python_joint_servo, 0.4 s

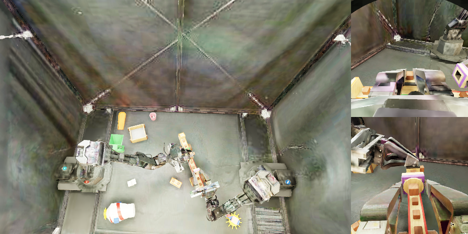R joints 36 23 33 103 -98 -33, 2 -112 150, 93 36 -1, 36 -93 1, 29. L joints 3 17 29 -32 -35 22, 101 -79 149, 35 -90 -26, -93 -37 1, 12. Camera -219 11 1244, 44 0 -90, 3 -100 2
right.servo_j([0.621, 0.397, 0.567, 1.790, -1.717, -0.580])
right.gripper.move(0.029)
left.servo_j([0.055, 0.289, 0.510, -0.556, -0.610, 0.377])
left.gripper.move(0.012)

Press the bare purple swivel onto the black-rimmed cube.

right.servo_j([0.541, 0.454, 0.587, 1.735, -1.664, -0.521])
right.gripper.move(0.000)
left.servo_j([0.051, 0.288, 0.507, -0.556, -0.612, 0.378])
left.gripper.move(0.000)
